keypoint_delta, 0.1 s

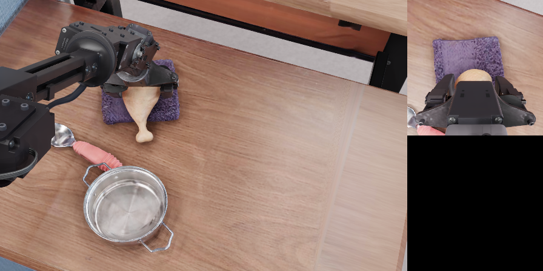R -82 577 436, 2 93 38, 100 -1 -1, 56. Camera 620, 0 85 53, 100 0 0

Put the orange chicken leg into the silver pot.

R500507501497503492497504494
